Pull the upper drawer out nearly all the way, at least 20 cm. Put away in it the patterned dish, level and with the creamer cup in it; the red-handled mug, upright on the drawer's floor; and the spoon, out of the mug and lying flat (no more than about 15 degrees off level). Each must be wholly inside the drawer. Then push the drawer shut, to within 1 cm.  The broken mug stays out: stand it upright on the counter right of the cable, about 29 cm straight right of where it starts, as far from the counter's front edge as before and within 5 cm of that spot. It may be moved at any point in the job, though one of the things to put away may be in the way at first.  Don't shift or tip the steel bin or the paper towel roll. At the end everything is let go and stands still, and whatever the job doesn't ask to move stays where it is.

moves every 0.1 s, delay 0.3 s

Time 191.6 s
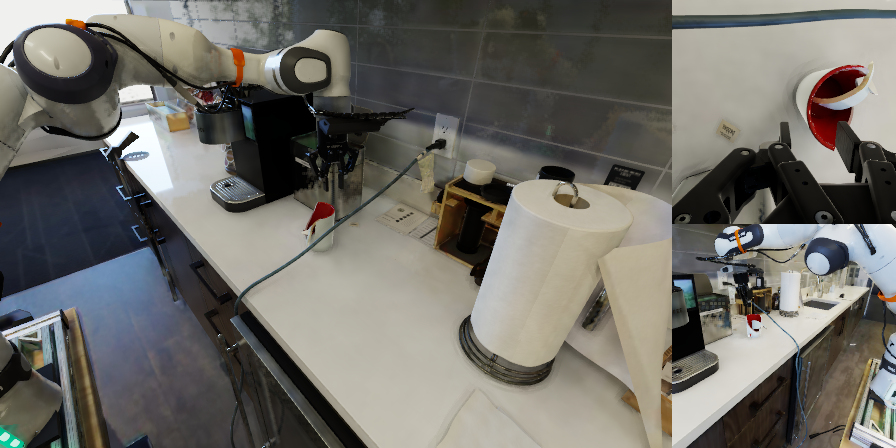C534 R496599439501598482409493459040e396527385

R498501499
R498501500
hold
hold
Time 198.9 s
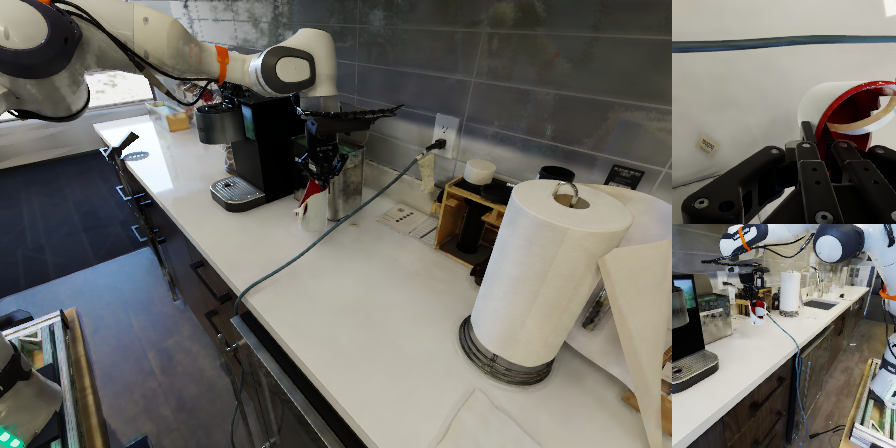C534 R490596431505598479411495456009e384517384

R496504444504489507492e492472468
R499510458503492505492e496483480
R504510462502492504492
R507509465501491503492
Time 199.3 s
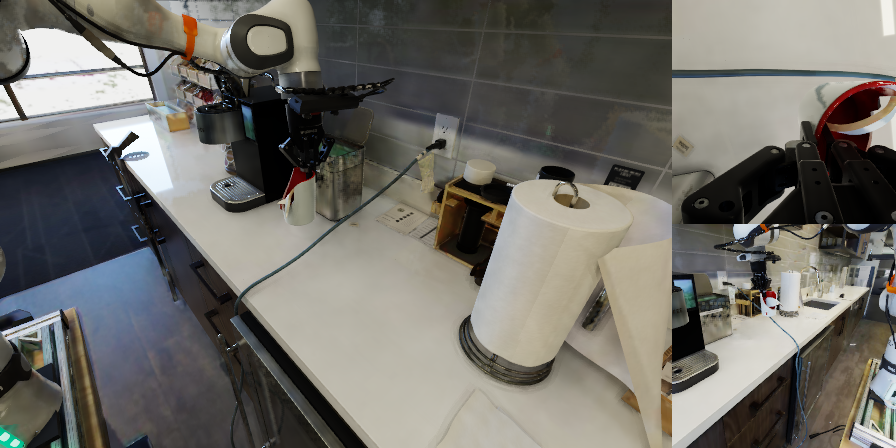C534 R485584417507598480415495447009e375504374

R512508462501491502492
R509507468501492502492
R514508467502492503492
R518509468502492503492
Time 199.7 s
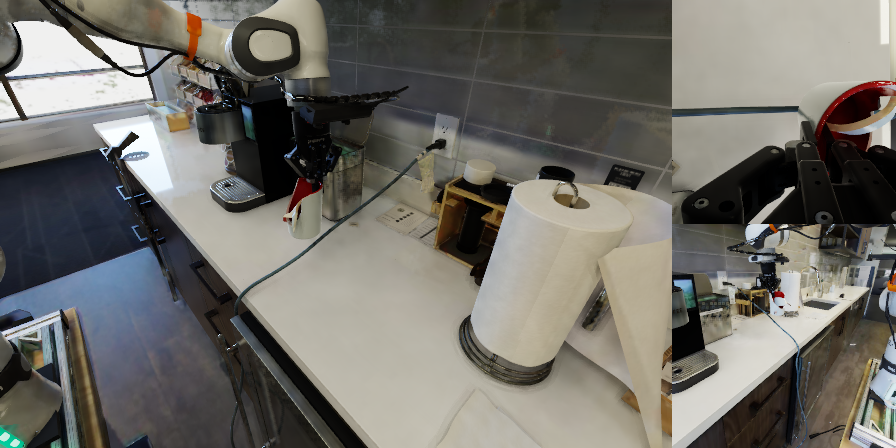C534 R489585406506598481419494442009e376501371

R524511467502491503492
R518511475502492503491
R522514482502492503492
R527516489502492502492
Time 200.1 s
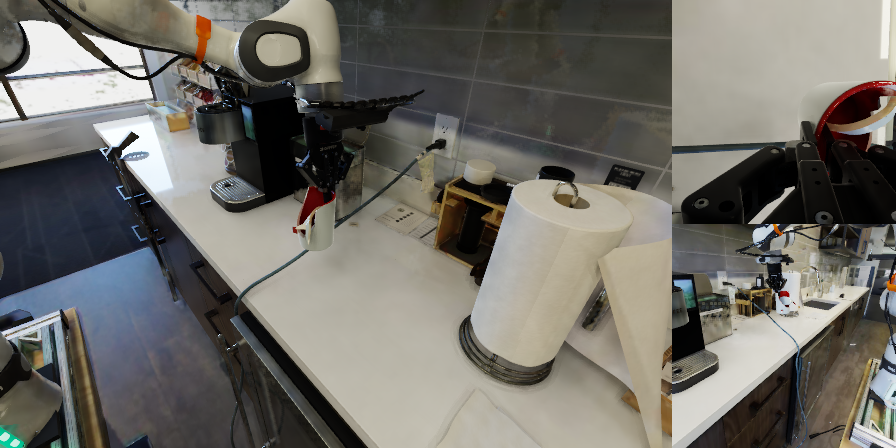C534 R496585396508598481423494437009e379501369

R535519492502491502492
R530517495501493501492
R534520496500493501492
R537522499500492501492
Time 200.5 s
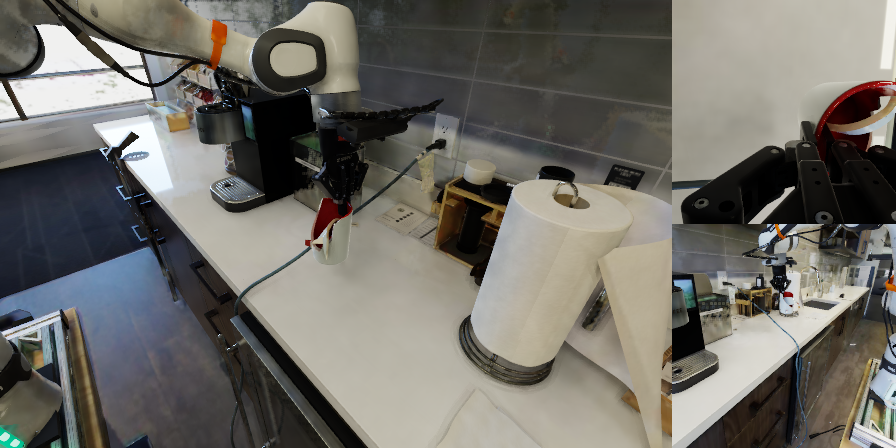C534 R504588389508598482427493432009e385502368

R542523501501491501492
R535520501501493501492
R537520499500493501492e531538516
R539520500500492502491e533542515
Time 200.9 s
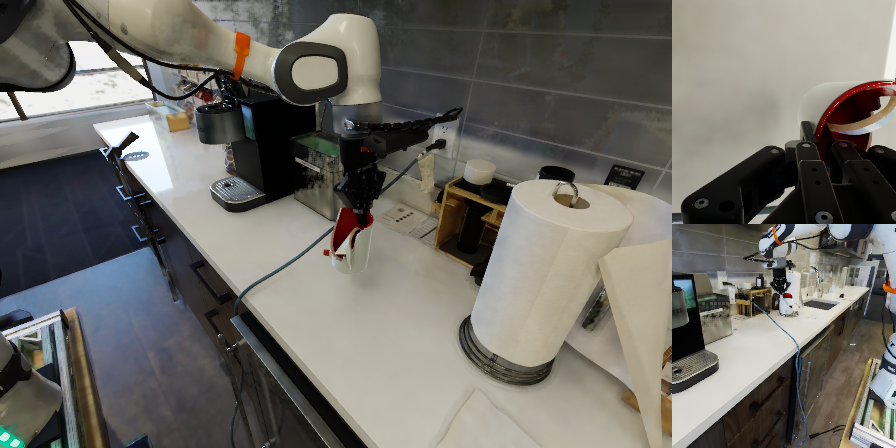C534 R513592387509598483431494428009e392507370

R542521501500491502492
R533517500499493502492
R532523500499494502491
R531527502500494502492e532545504
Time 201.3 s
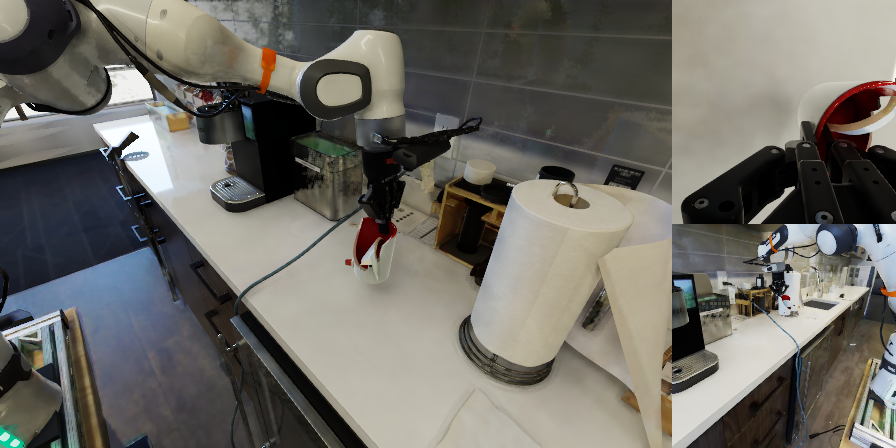C534 R525597386510598484435495424009e401515373

R528526503501494503491e530545503
R522530503500495502492
R517532503499496502492
R510527504499497501491
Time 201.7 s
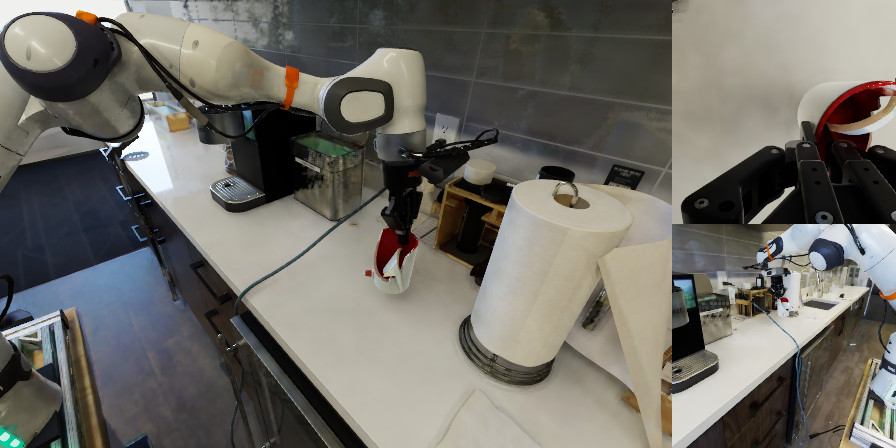C534 R534603385511598485438494422009e409525374

R506519504499497501491e507526508
R503512503e503521508
R502507502
R500505501
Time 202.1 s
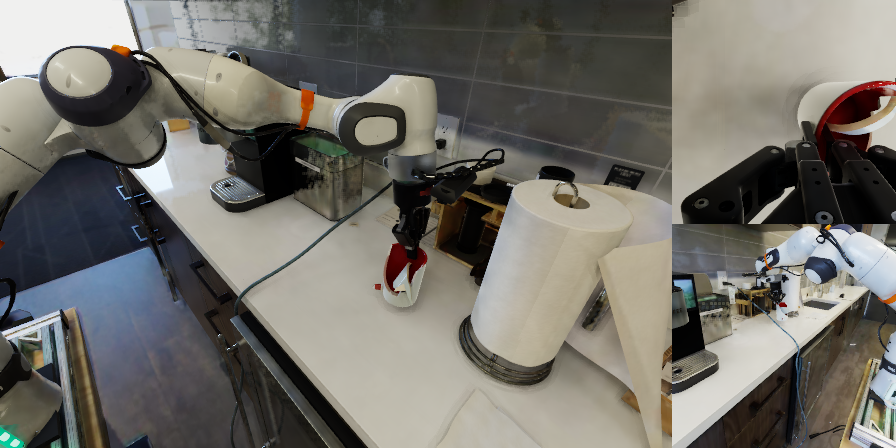C534 R539613385510598484440493420009e415535375

R499504501
R498501501
R498498500e497511508
R498498500e497512508
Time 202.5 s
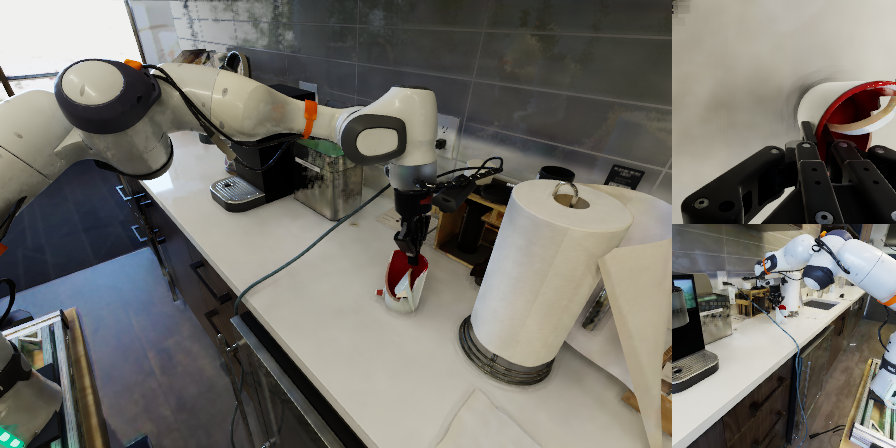C534 R540617386510598484441493420009e416539376

R498499500
R498498500
R498499500
R498499500500499501529
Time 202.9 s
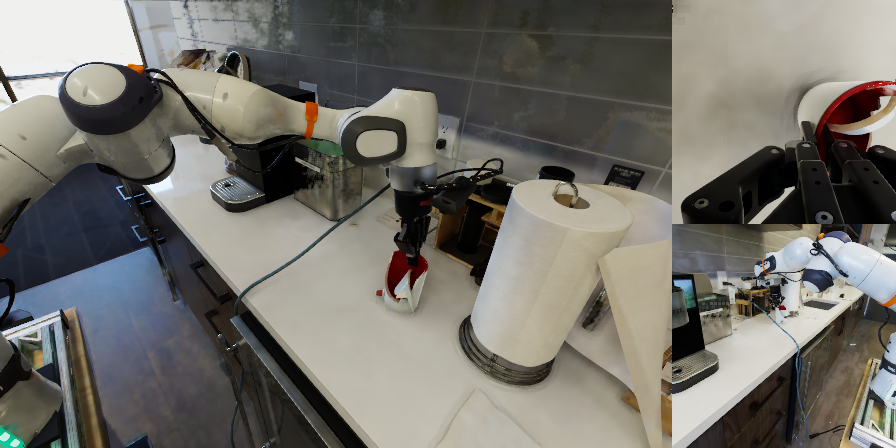C534 R540617386510598485441493420009e415541377

R499499499500500501529
R499499499501500501529e499507504
R499500500501500500520e499507504
R499497500500500500511
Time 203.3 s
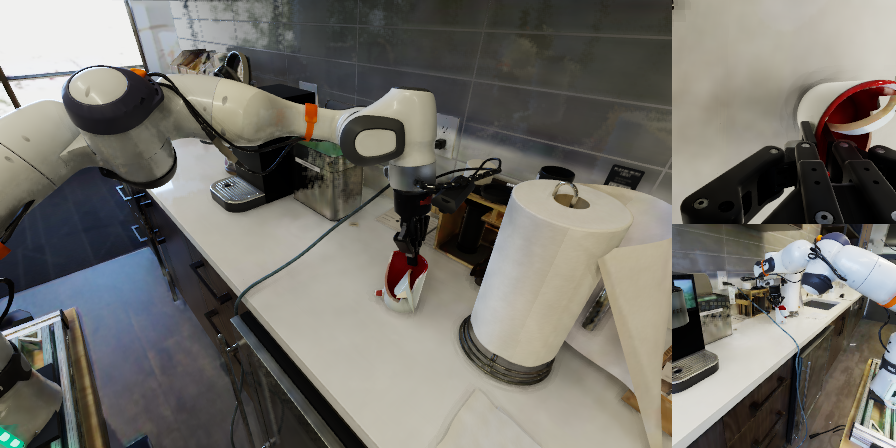C534 R540617386510598484442493419014e415543378

R498493501
R497481503
R496469505
R491455502501501500514
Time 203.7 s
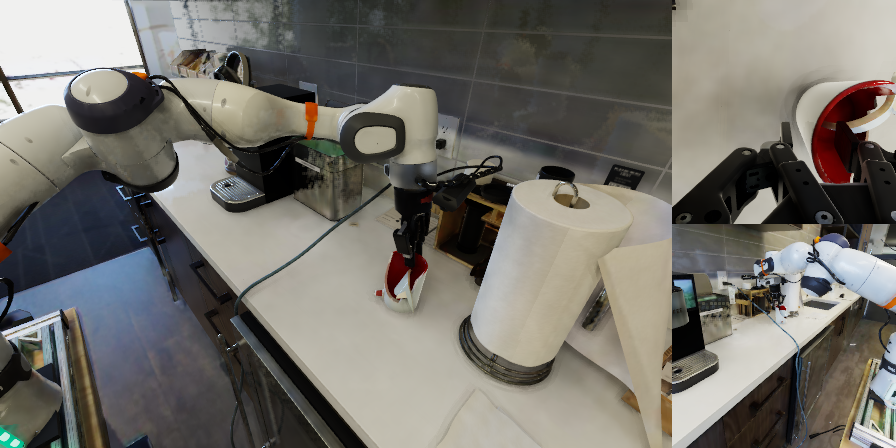C534 R540616386510598484442493419039e415544379

R486445500502501500514
R480441496502502501529
R476442492503501502520e479467503
R479460491503501502518e482474503
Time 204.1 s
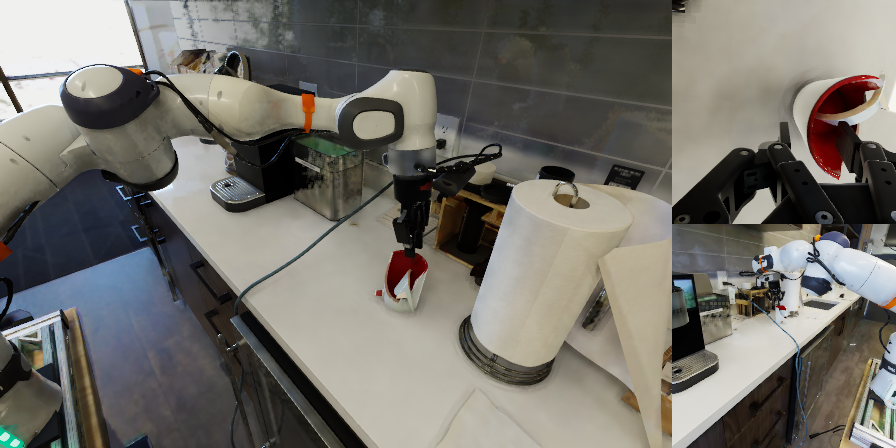C534 R539609387511598482443492418045e414542379

R484479492503501502511
R488496495503502502500
R491504495502502502500
R493504495502502502500
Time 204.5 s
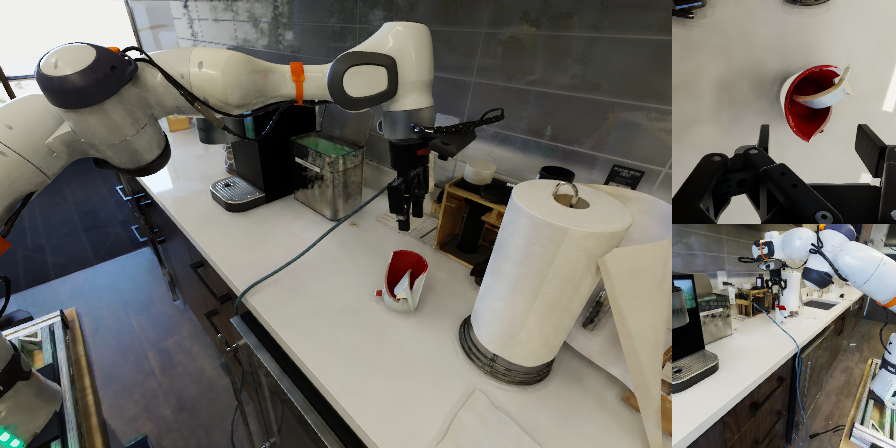C534 R536592387511598482443492418069e410536380

R494503495
R495501497
R496500499
R497498501
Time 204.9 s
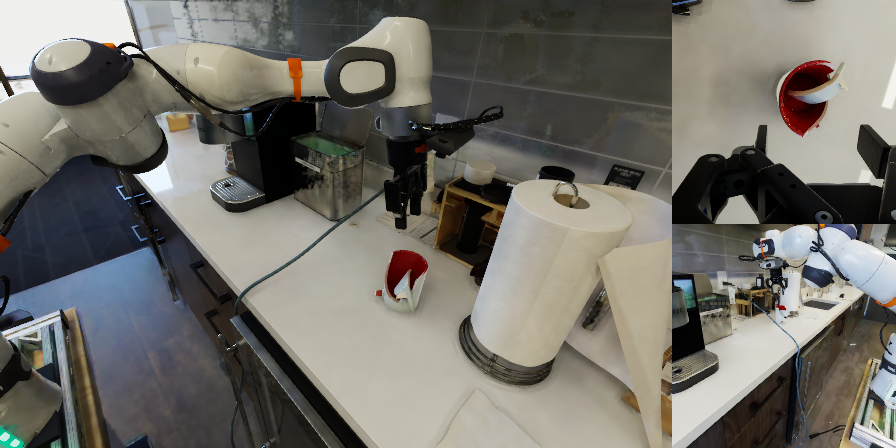C534 R534592386510598483442492419071e409535380

R498498503
R499498502
hold
R502500499
